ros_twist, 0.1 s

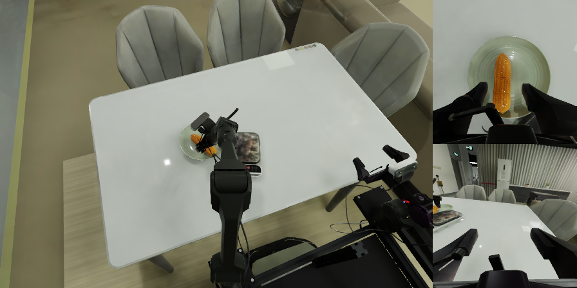R 178 -287 162, 99 3 -16, 5 -99 10, 98. L 469 216 58, 38 23 -90, 47 -88 -2, 64. Camera -43 339 925, 48 -16 -86, -31 -95 0

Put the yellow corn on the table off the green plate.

right_twist: {linear: {x: 0.000, y: 0.000, z: 0.000}, angular: {x: 0.00, y: 0.00, z: 0.00}}
right_gripper: {position: 0.098}
left_twist: {linear: {x: 0.012, y: 0.015, z: -0.039}, angular: {x: 0.00, y: 0.00, z: 0.00}}
left_gripper: {position: 0.062}
